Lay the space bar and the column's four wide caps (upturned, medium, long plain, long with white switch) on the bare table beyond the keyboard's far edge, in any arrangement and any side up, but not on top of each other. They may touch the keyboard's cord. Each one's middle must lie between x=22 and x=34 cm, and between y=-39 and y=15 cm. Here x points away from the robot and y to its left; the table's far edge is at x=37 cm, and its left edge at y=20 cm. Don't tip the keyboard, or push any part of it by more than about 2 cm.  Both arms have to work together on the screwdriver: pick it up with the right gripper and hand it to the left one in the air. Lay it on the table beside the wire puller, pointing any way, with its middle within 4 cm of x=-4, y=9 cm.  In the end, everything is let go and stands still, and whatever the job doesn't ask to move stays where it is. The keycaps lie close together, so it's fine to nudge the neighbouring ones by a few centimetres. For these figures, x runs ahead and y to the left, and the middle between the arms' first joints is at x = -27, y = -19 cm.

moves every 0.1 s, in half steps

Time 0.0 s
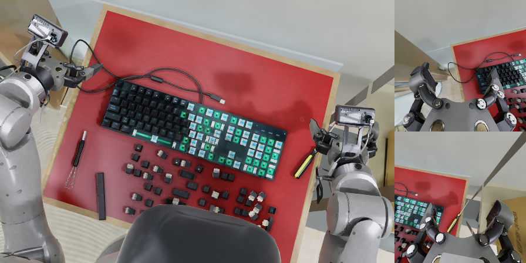C580 R578770305505559580600501493121e560764183 L438764343540558571587502450121e422760227

L507500489491500505500
L511502479483500511500
L526494467474502516487
L533494456463502520487e393466546
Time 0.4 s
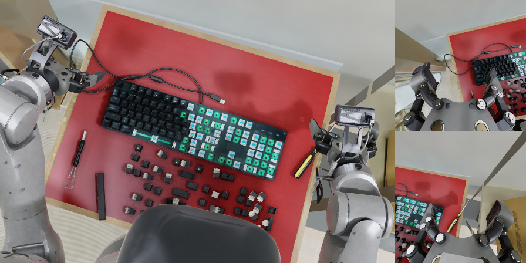C580 R578770305505559580600501493121e560764183 L441765336534573560587499451113e417756232

L540490453461502523481e279400572
L529502445457506533488
L527510439454506536484e335302631
L519504446457506535489
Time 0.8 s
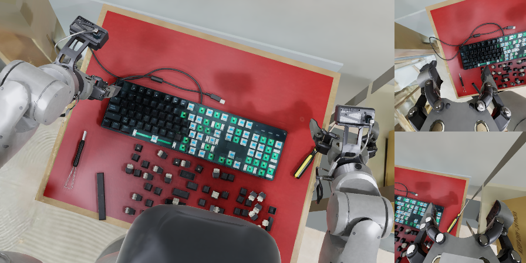C580 R578770305505559580600501493121e560764183 L450765324520593531587498451092e382728252

L516500451459504532484
L521494454458502530489
L523494451454500532484e547346611
L522492445449498536489e573334607
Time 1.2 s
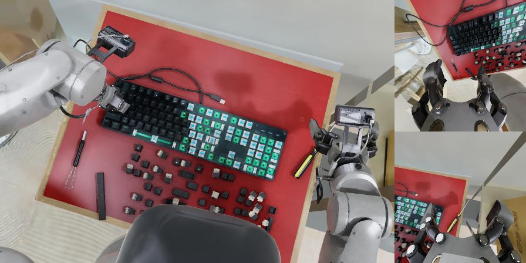C580 R578770305505559580600501493121e560764183 L457766313506600503586496448073e384703272

L530500431452496537484e593360598
L535506421454492538489e606386587
L544528416481488524492e574442552
L552552421511486507500
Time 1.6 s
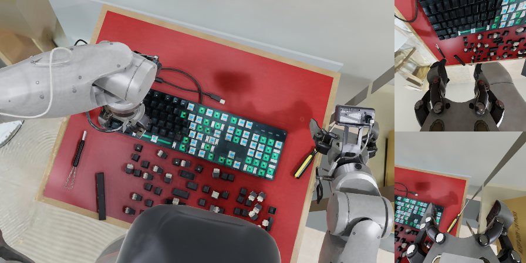C580 R578770305505559580600501493121e560764183 L466770297491598484590501457060e399686285

L556564403515488494500
L560568397518490491500
L552568402523488494500e608404533
L552578402531480497500e626446537
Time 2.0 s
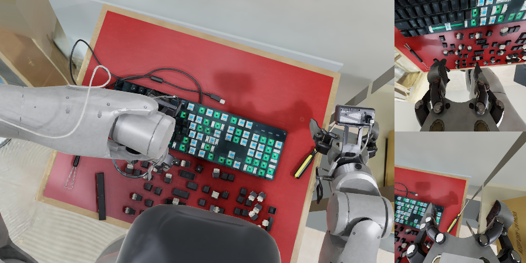C580 R578770305505559580600501493121e560764183 L480780281501600492592496462059e408682289

L549590388535474498500e642498538
L549598378538472499500e655548535
L537590386537474501500e657556528
L523582394532476505500e658556519
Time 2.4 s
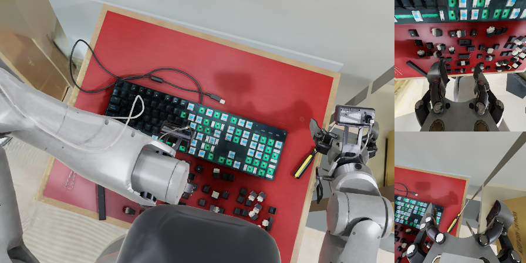C580 R578770305505559580600501493121e560764183 L491790269508600504596493471059e423683293

L503560420527484509500e625544510
L487538447519490510500e582530504
L485518471507498508500e539516501
L495506491
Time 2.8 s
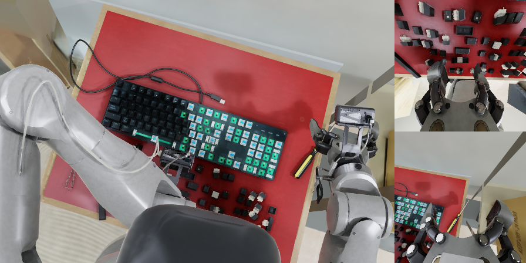C580 R578770305505559580600501493121e560764183 L490796261503599514597500476059e437688294

hold
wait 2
L497520497
L492538496
L492544496e531502497
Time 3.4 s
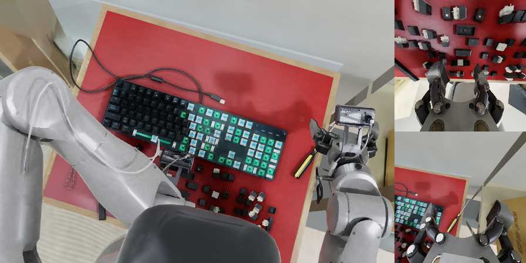C580 R578770305505559580600501493121e560764183 L490801260503599513597500477059e438691294

L495540498e539494496
L496522508
L498508505
L501502502500498500460e515488499
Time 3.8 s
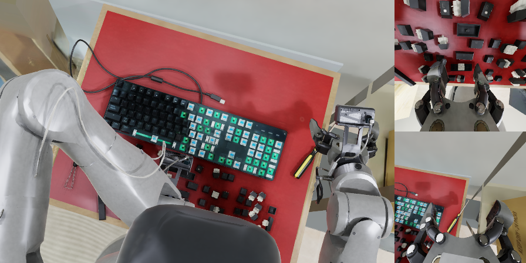C580 R578770305505559580600501493121e560764183 L489805260503599513597500477054e442690294

L500502500499498498460e515488499
L499500504502500499460
L499500503502502499460
L499500503500500500460
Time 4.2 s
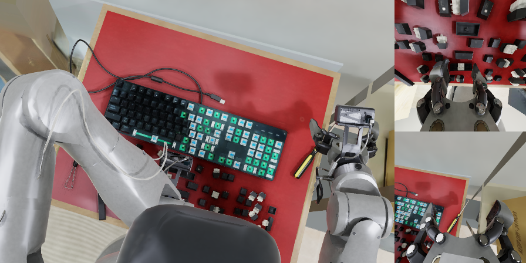C580 R578770305505559580600501493121e560764183 L489805260504599513597499477049e444688293

L499482503
L499464503
L503454503
L504454505e507446495
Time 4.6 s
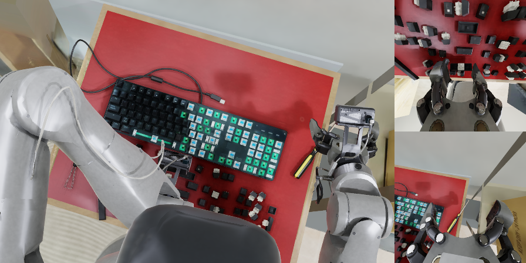C580 R578770305505559580600501493121e560764183 L489799260503599512597500477049e443684293

L502472506e511460494
L500490506
hold
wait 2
L507488519
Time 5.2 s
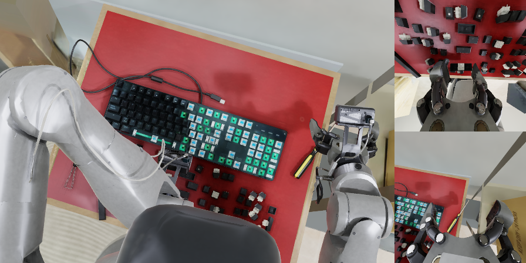C580 R578770305505559580600501493121e560764183 L489796261503599512597500477049e443679293

L516478539
L538472580504500499490
L549472605e508446486
L556482624e520452486
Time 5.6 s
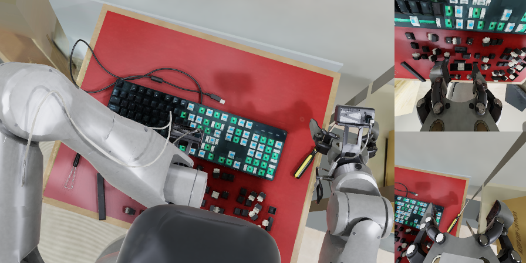C580 R578770305505559580600501493121e560764183 L496792275503599511597500476049e443672291

L554492629506502500490
L551498628
L552498626
L552498626502500499490
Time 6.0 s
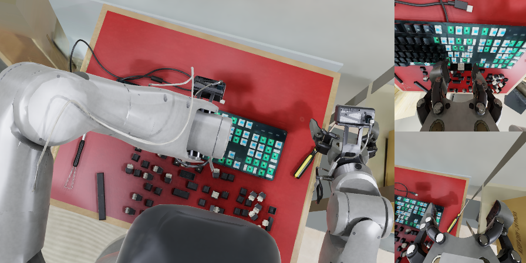C580 R578770305505559580600501493121e560764183 L507791301503599512597500475049e450671290

L552500624
L550502624
L549502623
L544518609502500499490
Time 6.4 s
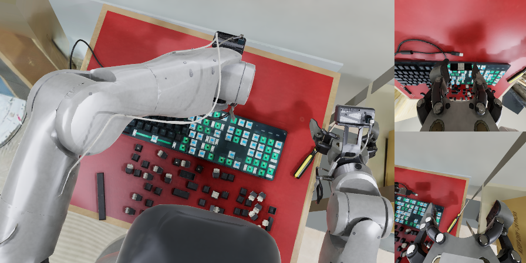C580 R578770305505559580600501493121e560764183 L518791325504599512597499474049e460678288

L540532596
L519554551
L504564516e509576495
L497556497e497558499
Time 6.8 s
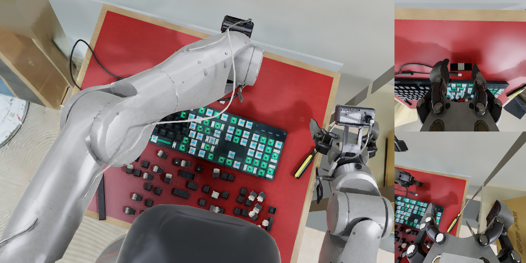C580 R578770305505559580600501493121e560764183 L522801335503599514596500474049e467693286

L501542496
L500522500
L499510498
L498504501501502502514
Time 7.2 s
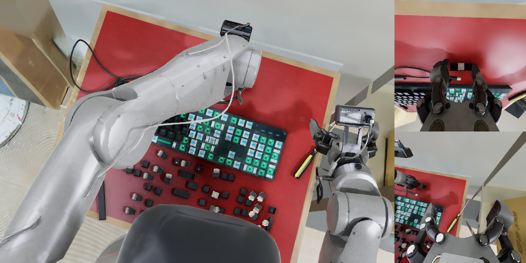C580 R578770305505559580600501493121e560764183 L522805334504599513597500474050e467698285

L498502501501502502514
L499502498500500500512
hold
hold
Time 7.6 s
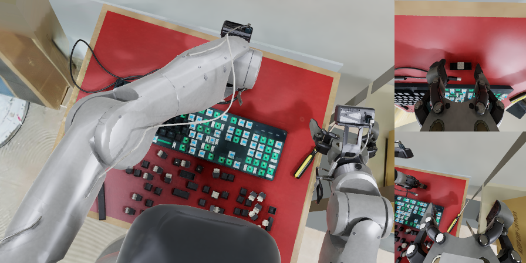C580 R578770305505559580600501493121e560764183 L522805334504599513596500474062e467697285

hold
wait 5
L500478500
L500456500
L492432479
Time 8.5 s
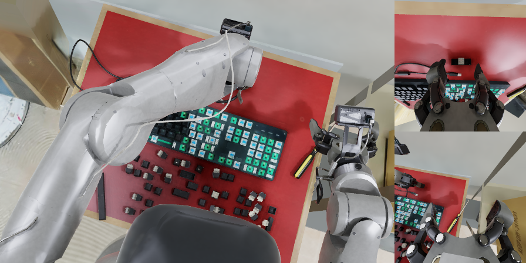C580 R578770305505559580600501493121e560764183 L521800333503599513597500475062e464692287

L481422454504502499500
L468448418506504498495e420424525
L459478394506504498495e415456523
L456498373501504497493
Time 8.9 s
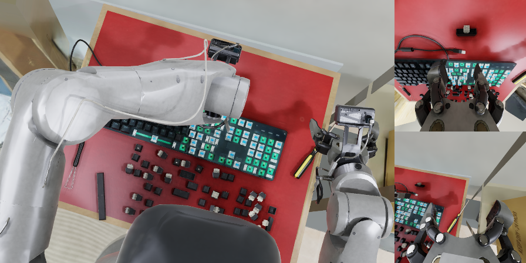C580 R578770305505559580600501493121e560764183 L513792316504598518597501474057e450680291

L457496377501504497495
L455498378501504497494
L456498380503504497495
L452504375501504497494e475502503
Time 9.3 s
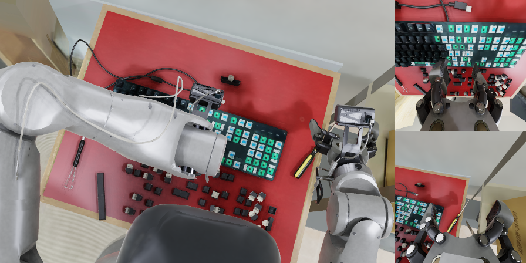C580 R578770305505559580600501493121e560764183 L504791293507597521596500473050e439680293

L452506375501504497500e496500499
L451516390504506501500
L454526391503504501500
L464528413
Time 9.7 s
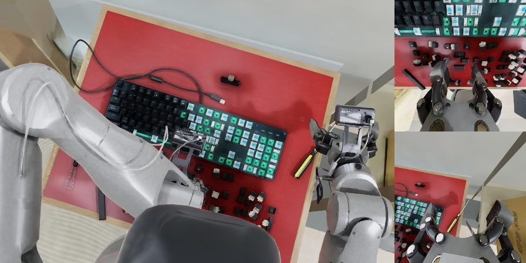C580 R578770305505559580600501493121e560764183 L495794272508597525596500471048e440683294

L475526437498504501500e547498494
L488516473e540484494
L490504495
hold
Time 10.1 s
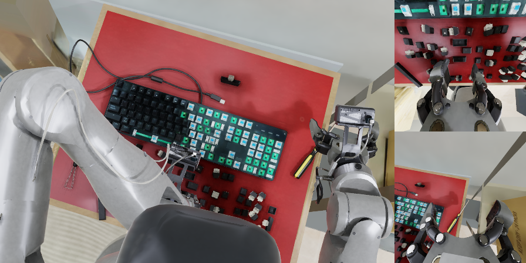C580 R578770305505559580600501493121e560764183 L493796266508597524595499470048e445683293

hold
hold
L496520499
L492538501501504502500
L493544498e526518497
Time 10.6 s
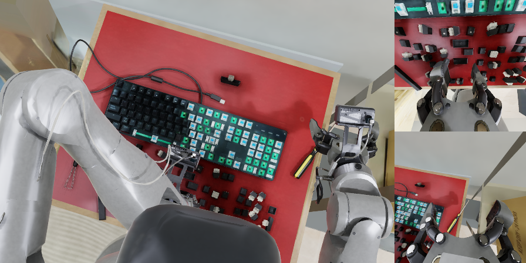C580 R578770305505559580600501493121e560764183 L492801266508597524595500469048e446685293

L497540497e528514496
L498524501
L497512499
L499506498499500498460
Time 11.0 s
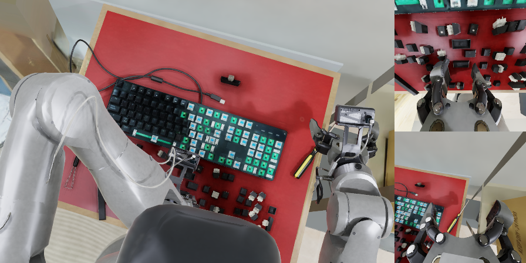C580 R578770305505559580600501493121e560764183 L492805266508597524595500468041e449687292

L500504500499500498460
L500502500500500500466e508496497
L499502498500500500471e508496497
L500502500500500500471
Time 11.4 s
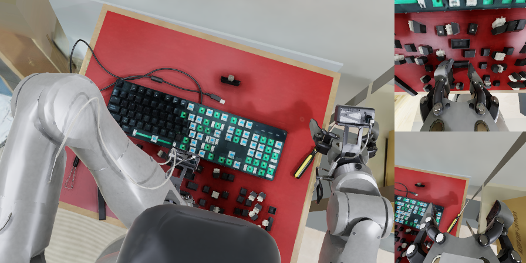C580 R578770305505559580600501493121e560764183 L492805266509597524595499468030e450686292

L498502501500500500471
L498482501
L498464501
L503456503
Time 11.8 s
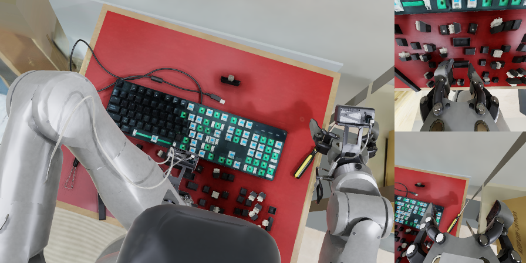C580 R578770305505559580600501493121e560764183 L492801265508597524595500468030e449683292

L503458503
L503474501e502470495
L503490501e509484497
hold
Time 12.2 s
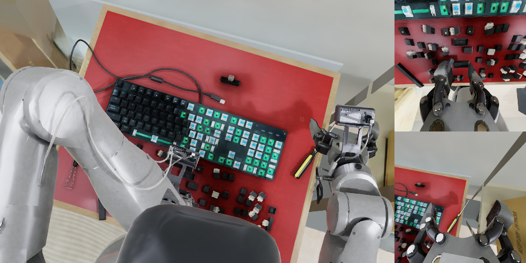C580 R578770305505559580600501493121e560764183 L492796266509597525595499468030e448678292

hold
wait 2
L502490518
L507480538
L518472583502496499490
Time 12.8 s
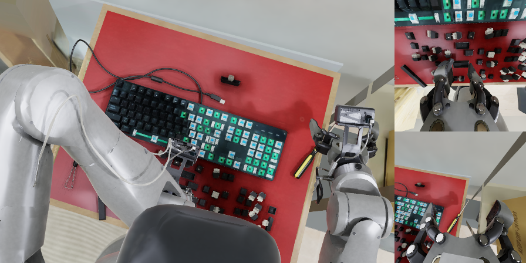C580 R578770305505559580600501493121e560764183 L492794270508597523595500468030e446674291

L525472610e478448491
L529480630504496499490e488458491
L524492634504496501490
L522498635504494499490
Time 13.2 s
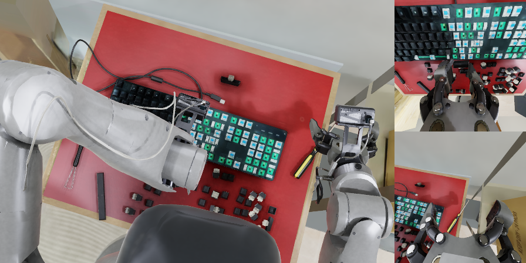C580 R578770305505559580600501493121e560764183 L498792294508597523595500470030e444668290

L524498634504494499490
L523498632
L524498630
L522502628503496501490
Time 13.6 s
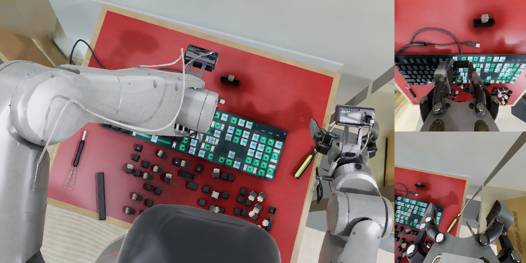C580 R578770305505559580600501493121e560764183 L503791320507597524596500472030e447670290

L520502631e522546507
L518518613e521564510
L517536592501496497490
L510554545
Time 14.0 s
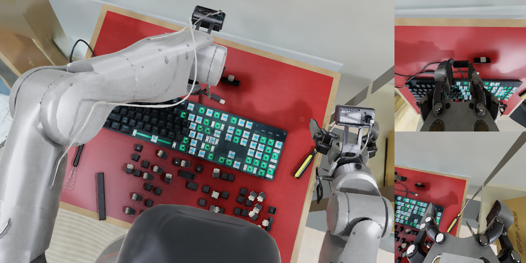C580 R578770305505559580600501493121e560764183 L507795342508597525596499473030e452681291

L499562515
L499556496
L499542496
L498522501
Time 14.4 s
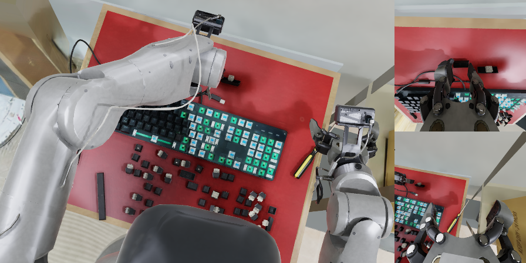C580 R578770305505559580600501493121e560764183 L507804342507597525597499474030e455689291

L498510501
L499504503500500500514
L498504501500500500514
L497504499501500502512
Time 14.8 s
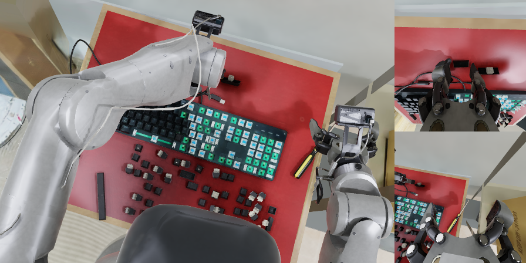C580 R578770305505559580600501493121e560764183 L507805342507597525597499474041e455689291

hold
hold
hold
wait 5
L500478500
